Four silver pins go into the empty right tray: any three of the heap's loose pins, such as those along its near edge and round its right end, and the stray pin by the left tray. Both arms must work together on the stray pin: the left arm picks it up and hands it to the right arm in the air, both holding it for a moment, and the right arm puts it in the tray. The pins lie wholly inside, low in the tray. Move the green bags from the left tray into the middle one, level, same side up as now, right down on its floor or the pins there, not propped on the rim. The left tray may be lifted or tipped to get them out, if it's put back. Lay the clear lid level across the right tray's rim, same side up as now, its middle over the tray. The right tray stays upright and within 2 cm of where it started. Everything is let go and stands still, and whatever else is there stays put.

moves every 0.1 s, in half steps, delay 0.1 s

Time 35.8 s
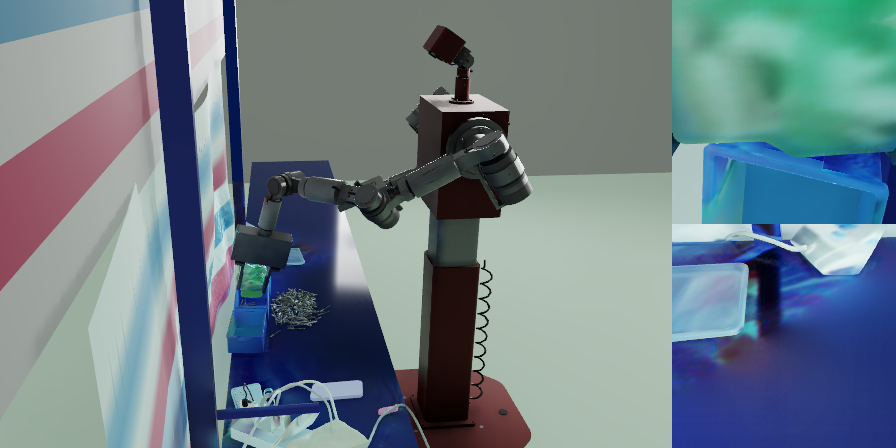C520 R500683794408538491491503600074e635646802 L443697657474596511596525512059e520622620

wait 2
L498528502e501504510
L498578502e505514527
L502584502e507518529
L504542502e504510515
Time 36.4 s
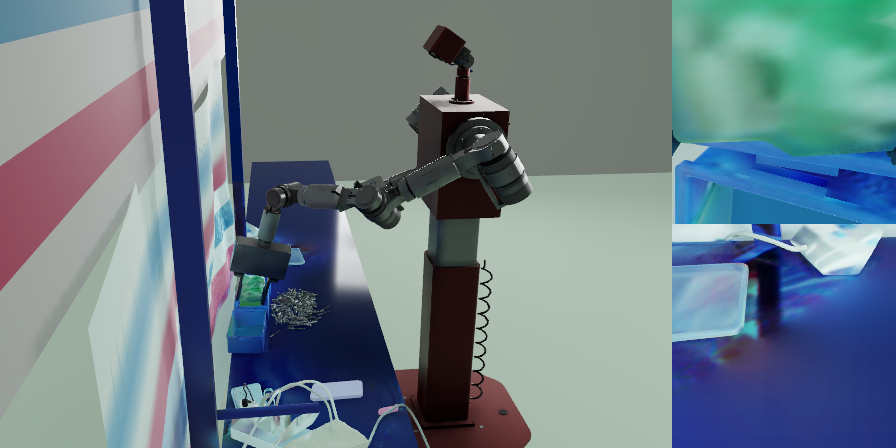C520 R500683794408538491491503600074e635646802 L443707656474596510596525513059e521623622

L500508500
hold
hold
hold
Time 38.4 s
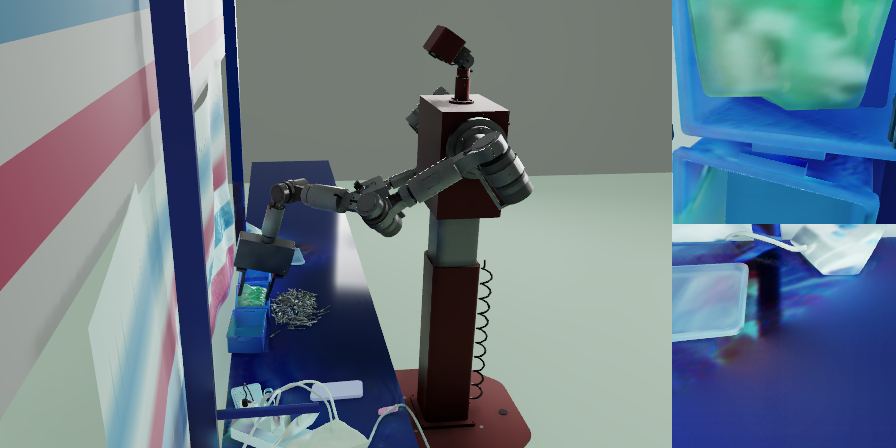C520 R500683794408538491491503600074e635646802 L445701656473596511596525513065e521626617

hold
hold
hold
hold
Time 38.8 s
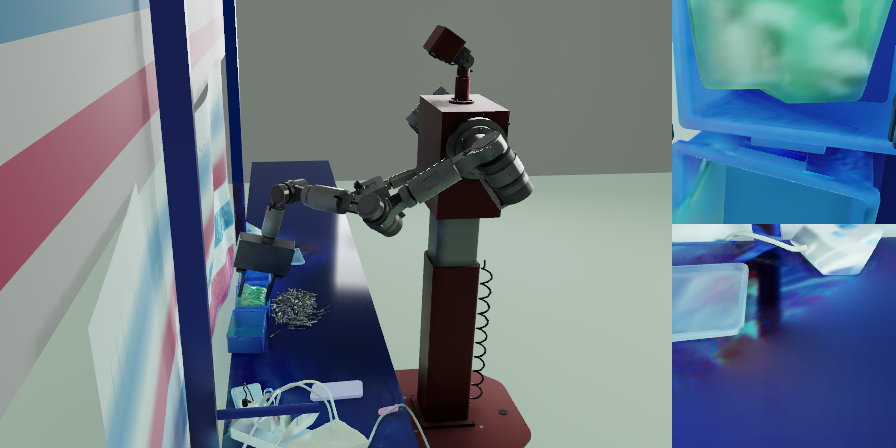C520 R500683794408538491491503600074e635646802 L445701655473596511596525513065e521627617

hold
L509486491498504500460
L518470484496508498460
L531462471493520493472
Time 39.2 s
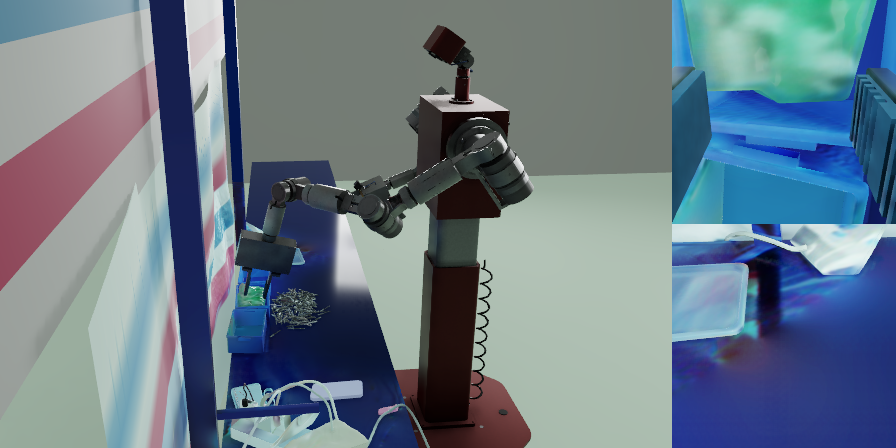C520 R500683794408538491491503600074e635646802 L446699655474596511596525511035e521627615

L545460458489530491485
L549456455489530491494
L551456451489530489500e506502462
L540466460491524491500e506506477
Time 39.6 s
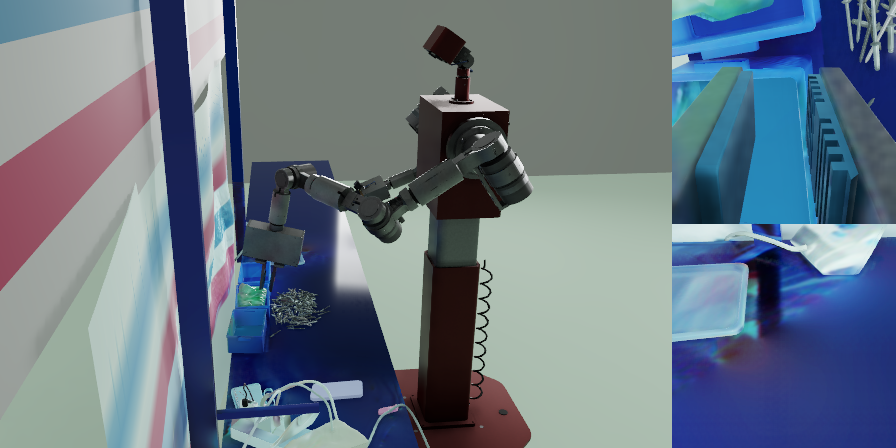C520 R500683794408538491491503600074e635646802 L456690646483598508598518488015e522626607

L529474473494516495500
L515488488498508498500
L502498496
hold
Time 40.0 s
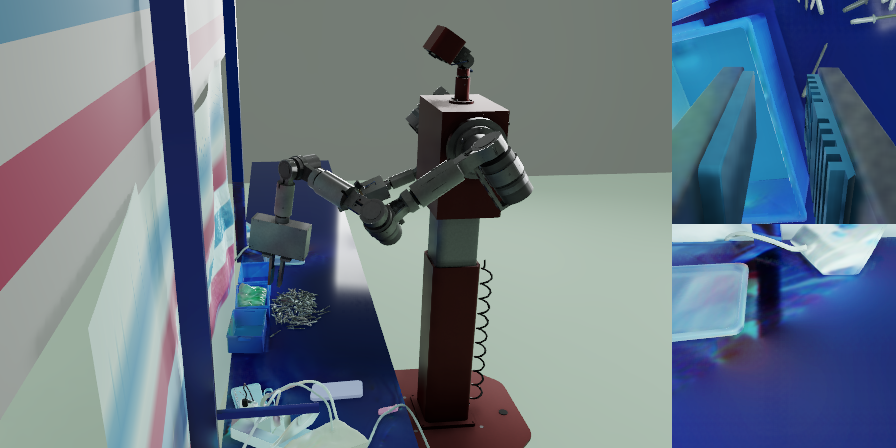C520 R500683794408538491491503600074e635646802 L461685641487599506596514477015e522626603

hold
hold
L500508502500502500500e500500502
L501526506498510496500e499500510
L503550508497518492500e496498522
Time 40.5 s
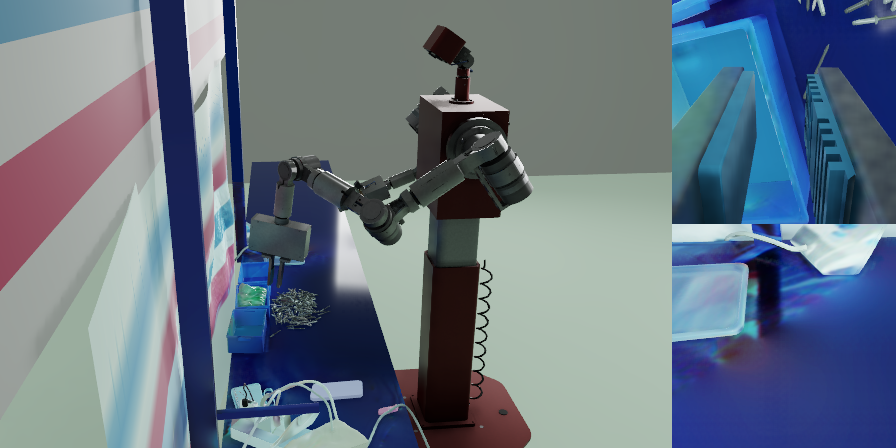C520 R500683794408538491491503600074e635646802 L461687641487599506596514476015e522626604

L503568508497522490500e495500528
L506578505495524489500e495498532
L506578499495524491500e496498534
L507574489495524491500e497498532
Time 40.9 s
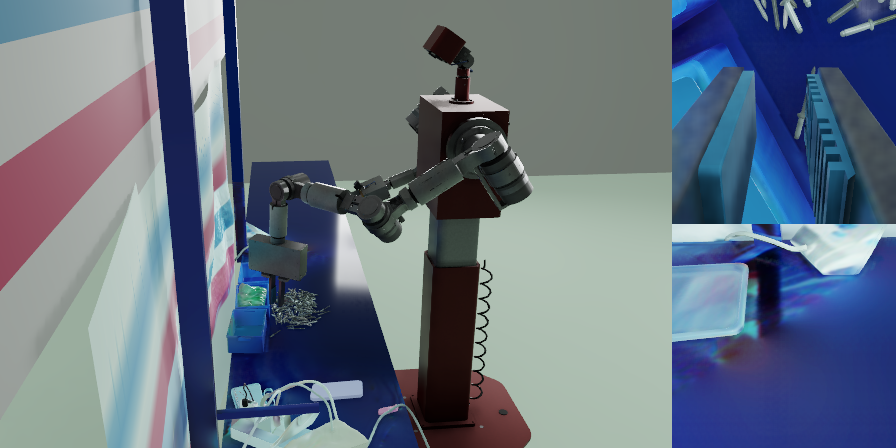C520 R500683794408538491491503600074e635646802 L462702642496600504591506459015e521625609

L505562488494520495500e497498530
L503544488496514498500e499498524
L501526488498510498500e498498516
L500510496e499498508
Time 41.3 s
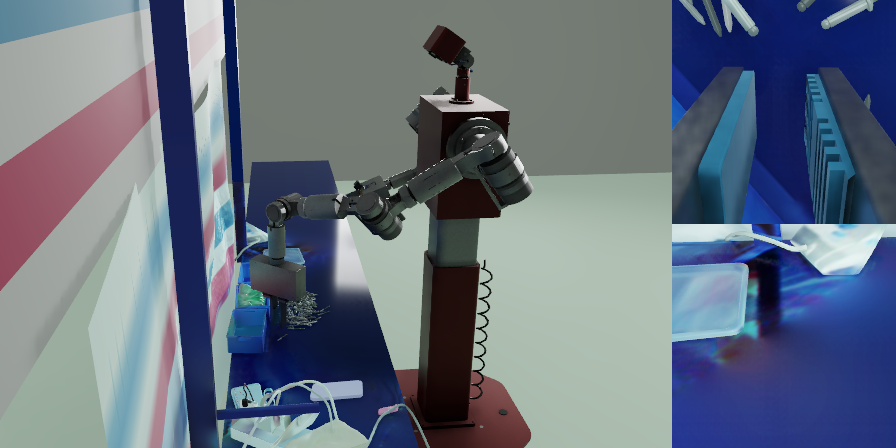C520 R500683794408538491491503600074e635646802 L463714639500600501584501446015e521625615

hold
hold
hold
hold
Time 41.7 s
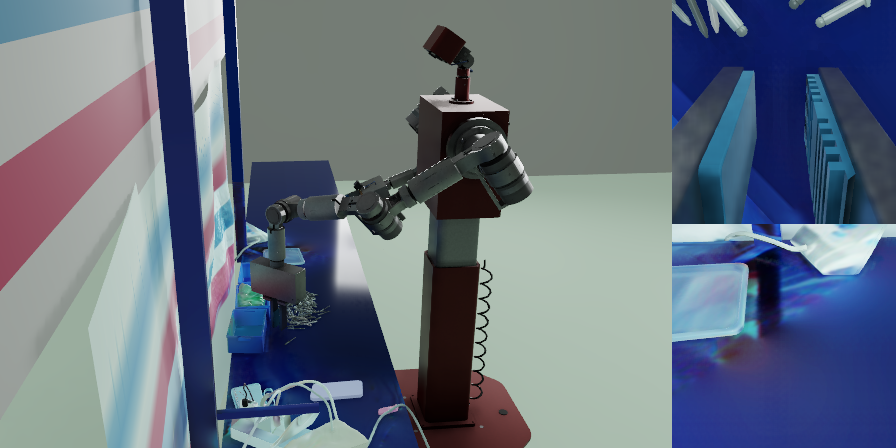C520 R500683794408538491491503600074e635646802 L463715639500600501584500445014e521625615

L502500498e500502496
L507502493e504510482
L516504484e508520465
L525504474e513528449
L529502469e518530444
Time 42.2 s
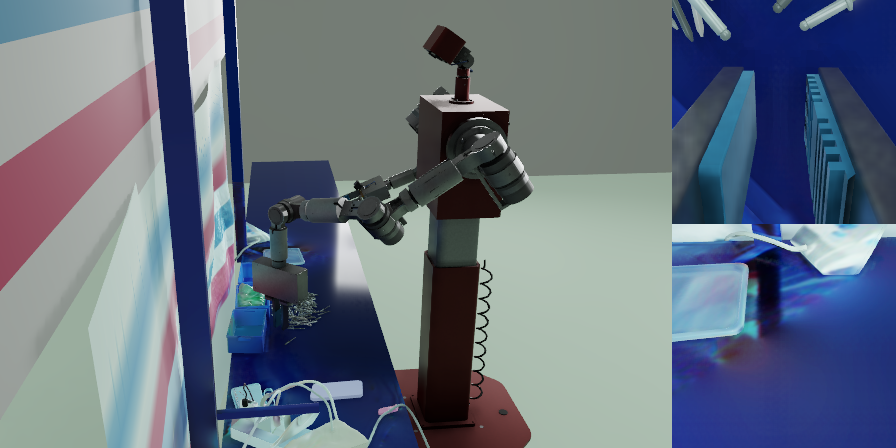C520 R500683794408538491491503600074e635646802 L465715638500600502583501445014e522628610

L534502465e520528444
L534500467e522524448
L527496473e519518458
L518498482498502500500e511510475
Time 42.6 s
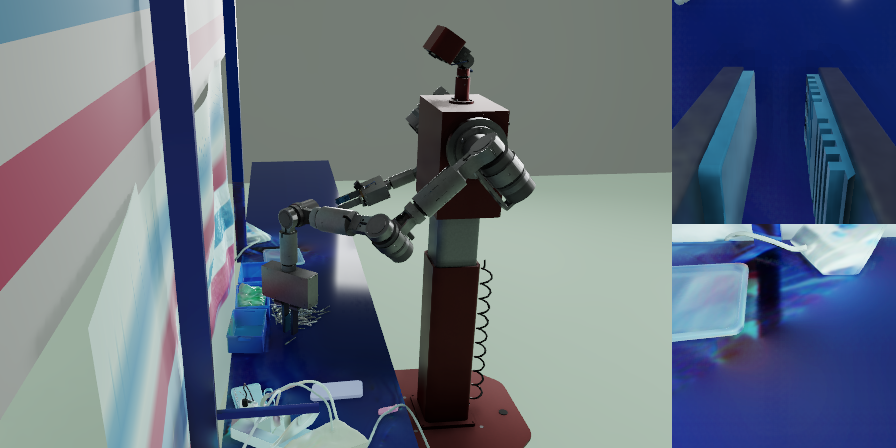C520 R500683794408538491491503600074e635646802 L472715632500600501583501445014e526633599

L509500493e505504490
hold
hold
hold
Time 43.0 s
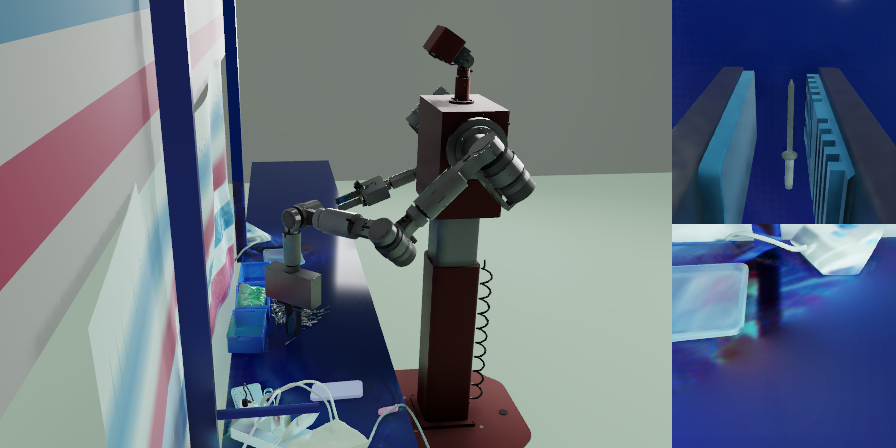C520 R500683794408538491491503600074e635646802 L473714630500600501583501444014e527635596

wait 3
L500502498
L500504498
L500504500
L502504498e511528513
L502504498e514532516
L504508496
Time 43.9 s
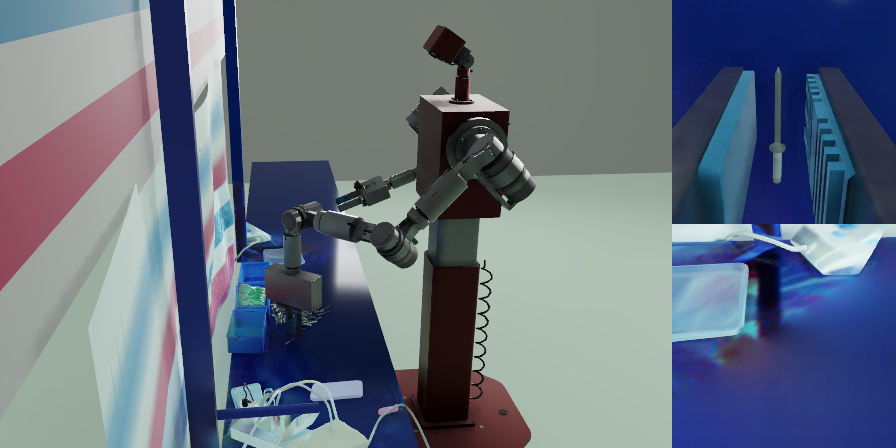C520 R500683794408538491491503600074e635646802 L474716629500600500583500445014e528637597

L502506500
L500504498
L500504500
L500506500e507516511
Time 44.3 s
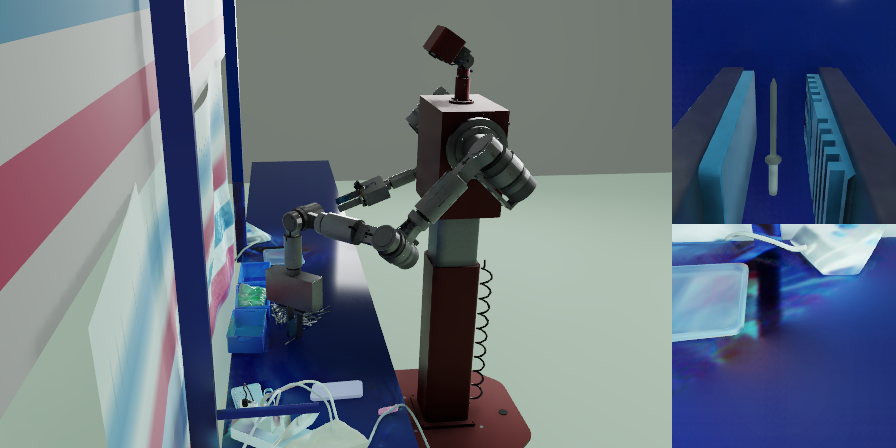C520 R500683794408538491491503600074e635646802 L474716629500600500583500445014e529639598

L500506500e507518511
L502504500
L500504500
L500506500
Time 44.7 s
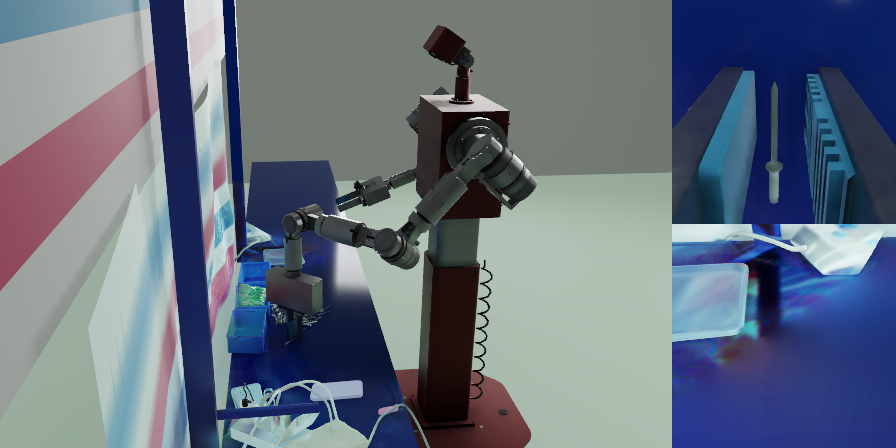C520 R500683794408538491491503600074e635646802 L474717629500600500583500445014e530641599

L500504500
L500502500
L500502500
L500504500
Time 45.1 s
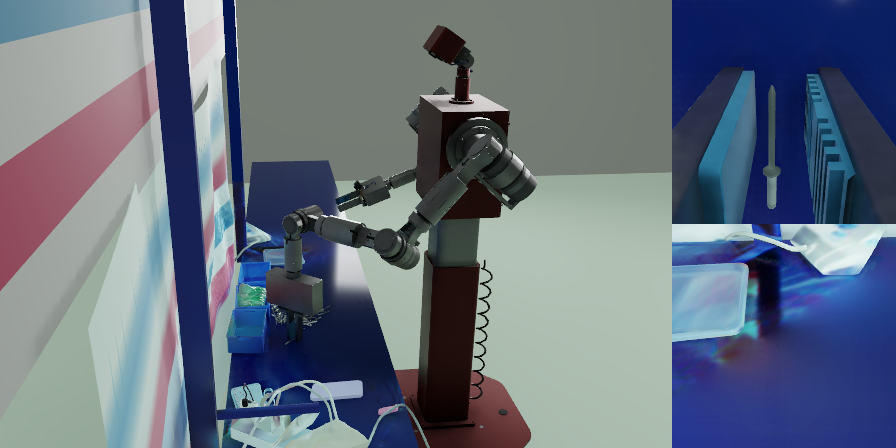C520 R500683794408538491491503600074e635646802 L474718629500600500583500445014e530641599

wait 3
L500498500
L502496500
hold
hold
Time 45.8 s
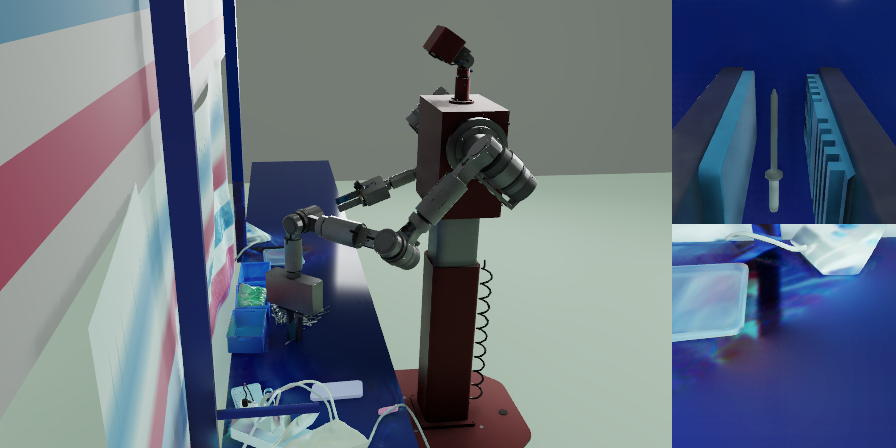C520 R500683794408538491491503600074e635646802 L474718629500600500583501444014e530642599

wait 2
L500500498500500500495
L500500500500500500495
L500500500500500500495
L500500500500500500495
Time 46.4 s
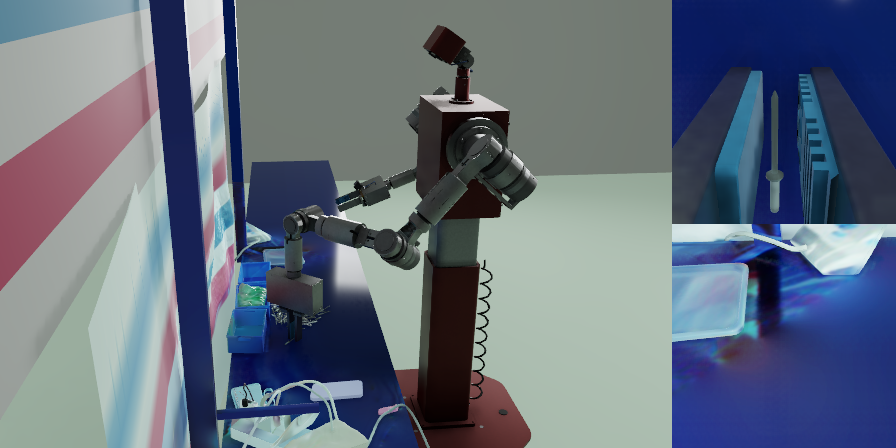C520 R500683794408538491491503600074e635646802 L474718629500600500583501444008e530642599

L500500500500500500495
hold
hold
hold
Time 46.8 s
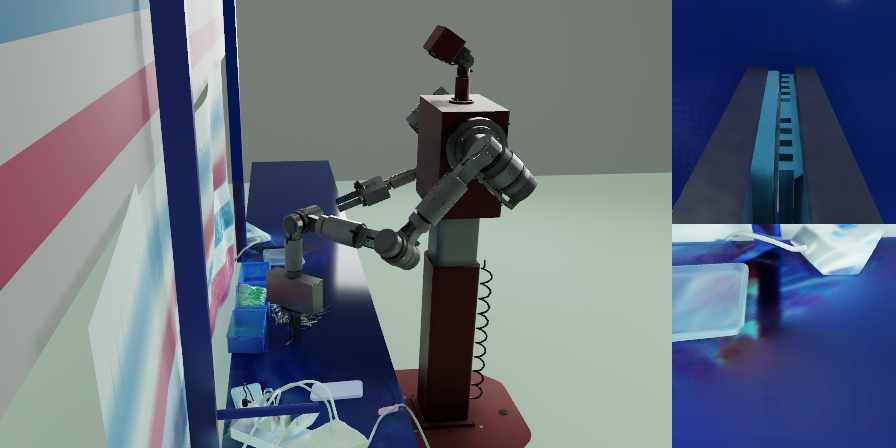C520 R500683794408538491491503600074e635647802 L474718629500600500583501444001e530642599

hold
L500500500500500500506
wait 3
R496502498e498504500
R489506489494502499500e490514497
R478510476486502499500e481526494
R468512460482500496500e467540490
R460514445476500495500e455550487
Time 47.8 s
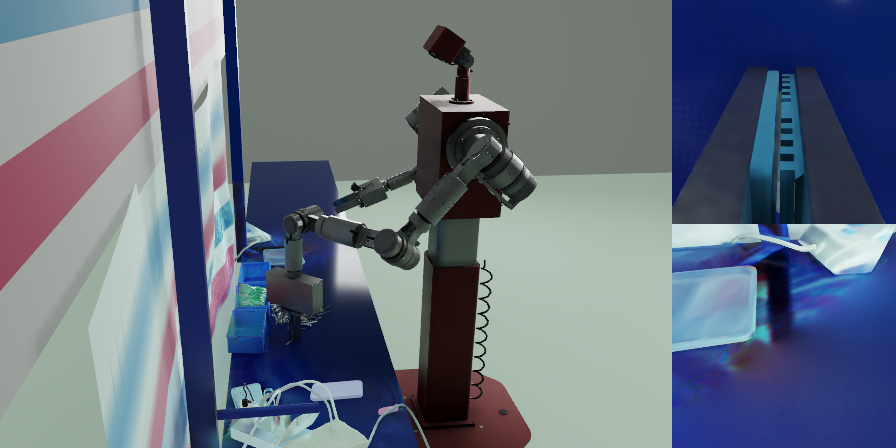C520 R497684790408538489492509599074e632651802 L474718629500600500583501444001e530642599

R449514428472500495500e443558484
R443512410471496493500e429562482
R437502391471492493500e416564479
R437496375471488491500e404562476
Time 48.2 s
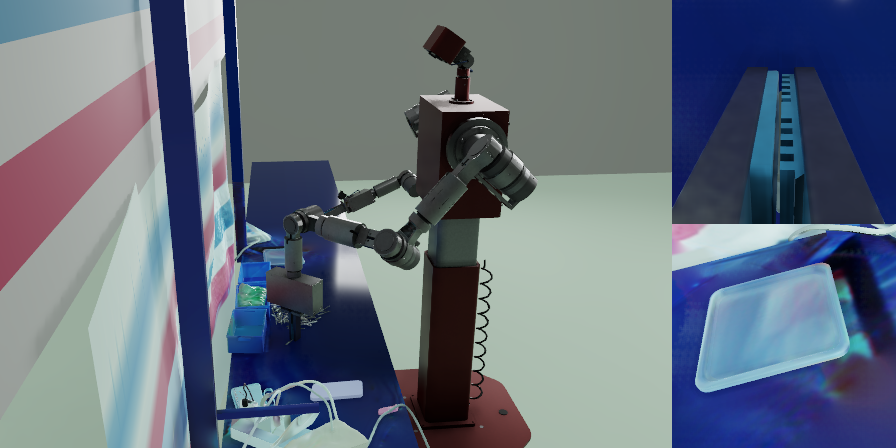C520 R486688773411540479491530595074e618663798 L474718629500600500583501444001e530642599

R438484359471482489500e390558474
R444474347475476489500e378548471
R456466343481472488500e373536468
R469456340487470489500e365524468
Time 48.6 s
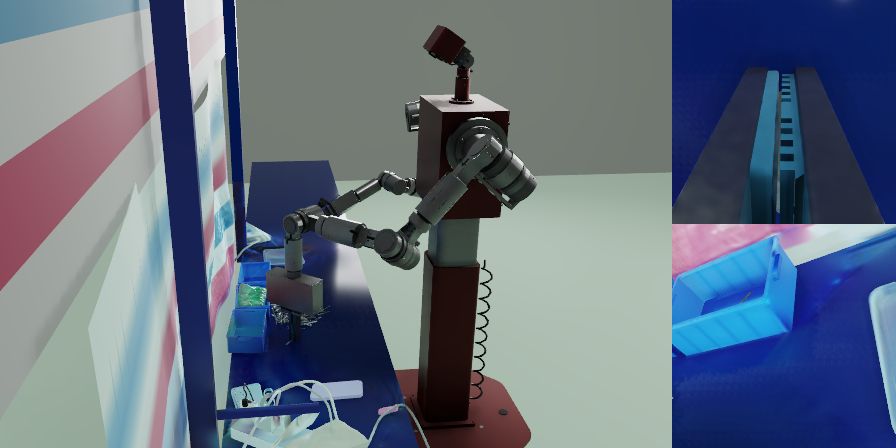C520 R474684741419541458481550585074e594674792 L474718629500600500583501444001e530642599

R478448345497468490500e359510467
R493448356505466490500e357496467
R503450372511466493500e361480467
R509456394519470496500e369466468
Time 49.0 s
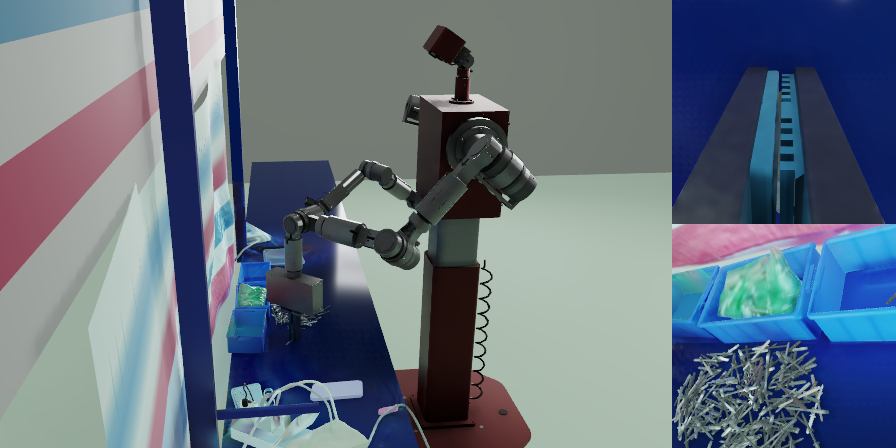C520 R471675709436547439466553578074e565675785 L474718629500600500583501444001e530642599

R511458419524474499500e373454468
R510464441530476499500e385444470
R506468462534482502500e394434471
R502474482534488504500e410432476
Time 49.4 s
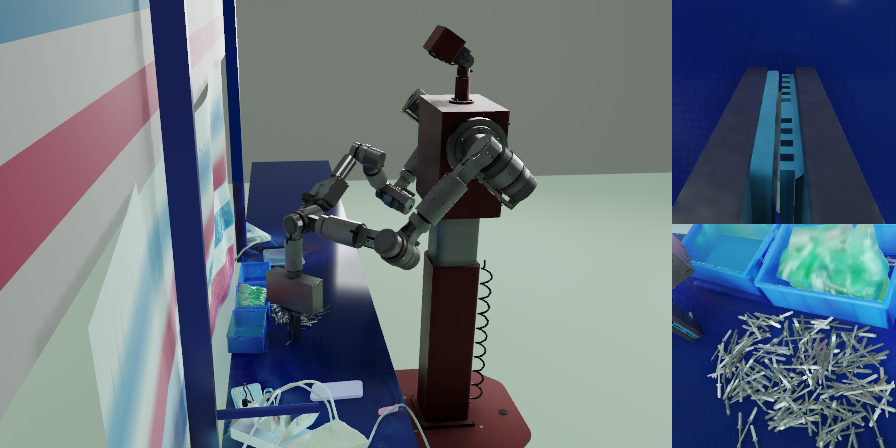C520 R474667692449561439452538579074e539665778 L474718629500600500583501444001e530642599

R498474496535492508500e422430478
R493474509533496508500e434432479
R490476517529498507500e447438484
R488478521525500507500e459446488
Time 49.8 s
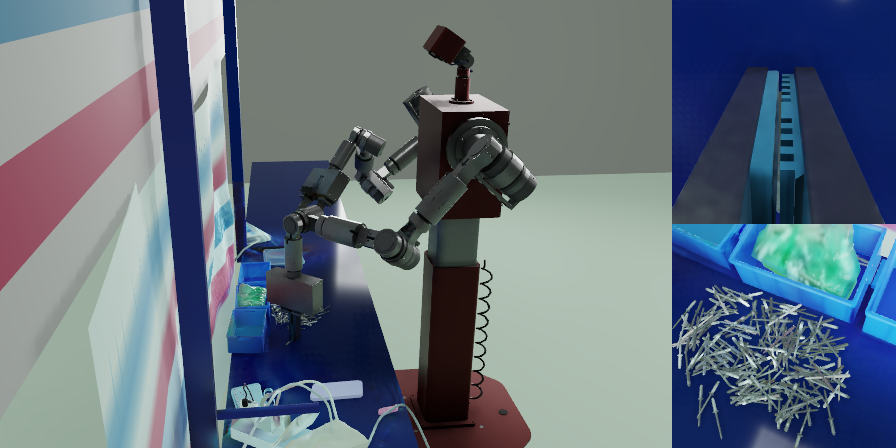C520 R474663692450573454446516583074e523650774 L474718629500600500583501444001e530642599

R488480521521502506500e469454489
R492484515515502506500e479466492
R495490510508502503500e488482495
R498496504e496494498
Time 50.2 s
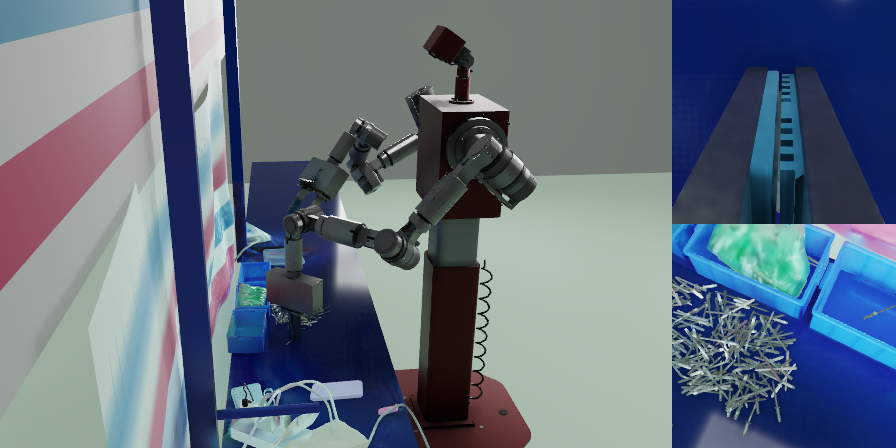C520 R472659696446577465447501585074e517642772 L474718629500600500583501444001e530642599

hold
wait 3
L500470500
L500440500
L497436508504490502500
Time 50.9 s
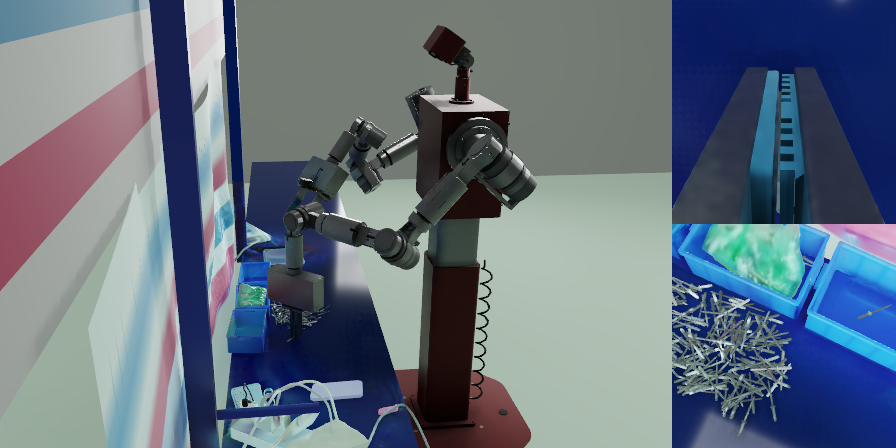C520 R472659696446577465447501585074e516641771 L475714630500600501583500444001e530641599

L494440515506480503500
L494460521508472503500
L493476527512466505500
L493480529512466505500
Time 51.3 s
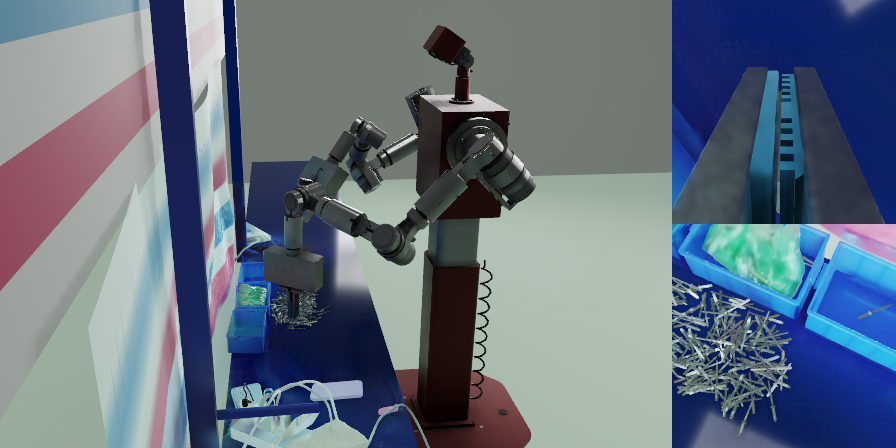C520 R472659696446577465447501585074e516641771 L473703633497600505591505460001e529638598

L493482529512466503500
L493480529514466501500
L495480530514466501500
L493480529512464501500
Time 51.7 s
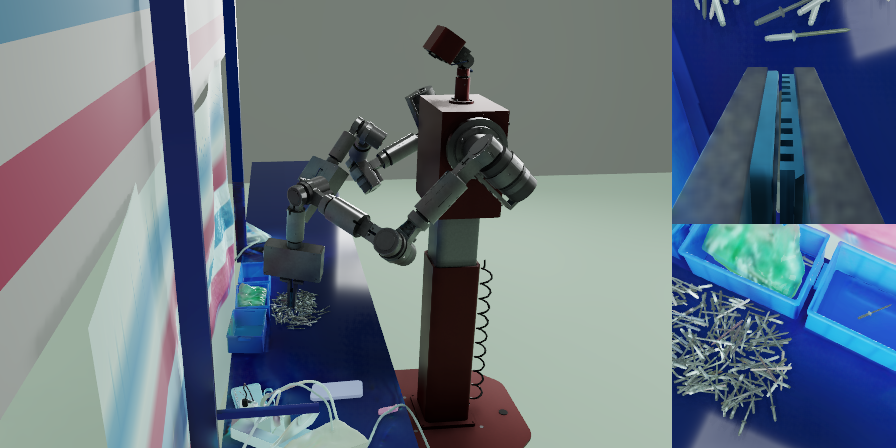C520 R472659696446577465447501585074e516641771 L472698639492599513599510486001e530641599

L493482529512464501500
L495480530512466499500
L495480530514466497500
L493480529514466499500
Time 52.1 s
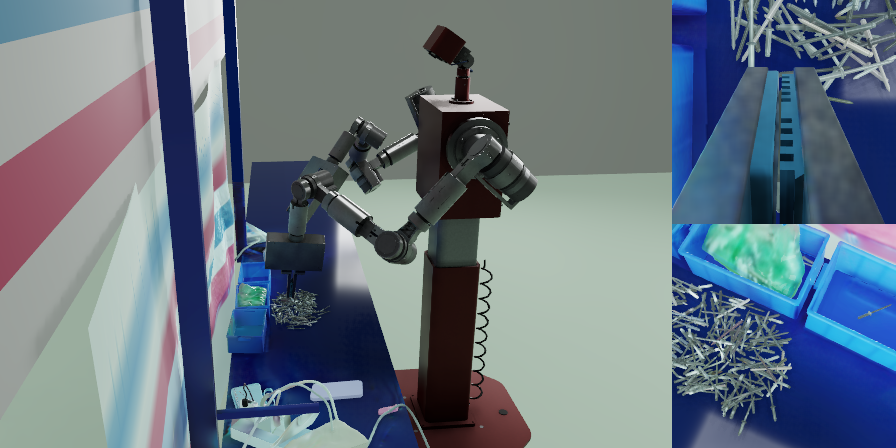C520 R472659696446577465447501585074e516641771 L470694646488597520598510515001e531643602

L493482529514466497500
L493480529515466496500
L493480529515466496500
L493480529515468496500
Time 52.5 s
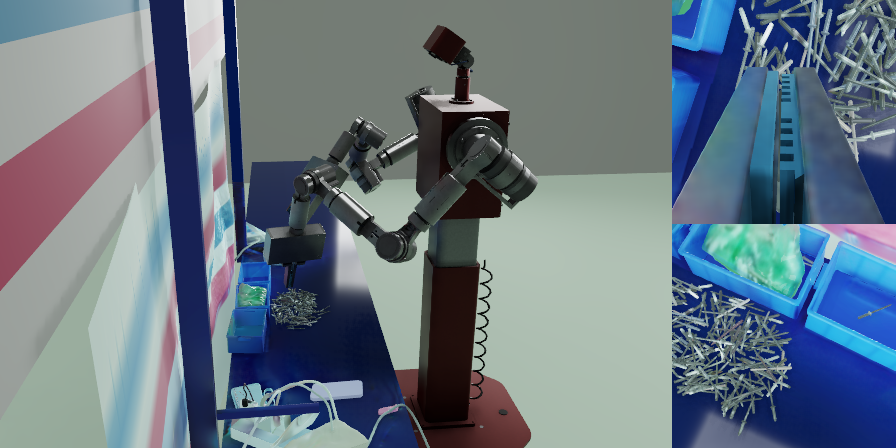C520 R472659696446577465447501585074e516641771 L468690652483595527591504542001e532645606

L495480530515468496500
L495480532515466494500
L493480529515466494500
L493478529515468494500
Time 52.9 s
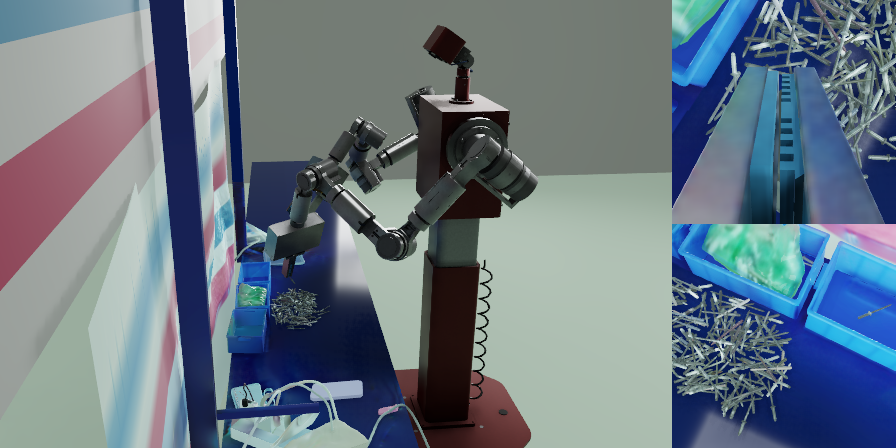C520 R472659696446577465447501585074e516641771 L467685659480592533577495564001e532647611

L493480529515468492500
L493480531515468492500e497496508
L495480532515468492500e496494504
L495480530513468489500
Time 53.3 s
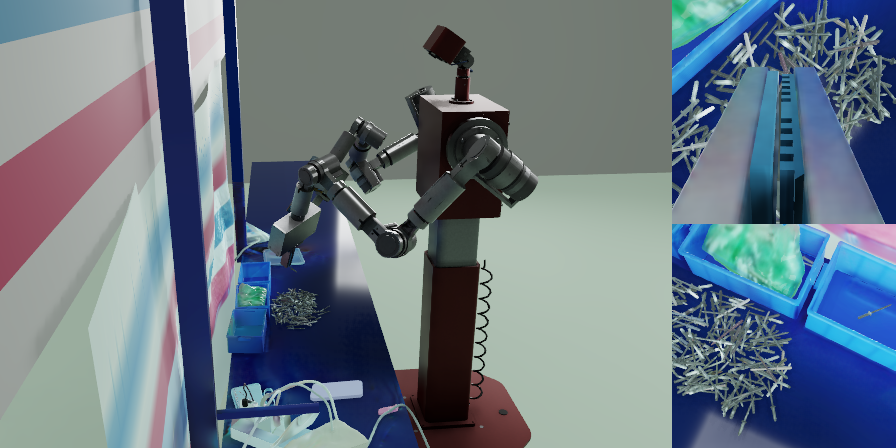C520 R472659696446577465447501585074e516641771 L466681666477590538558481580001e532647616

L493480527513468489500
L494478534515468490500
L493480529515468490500e494492501
L493478529515470488500e491488493
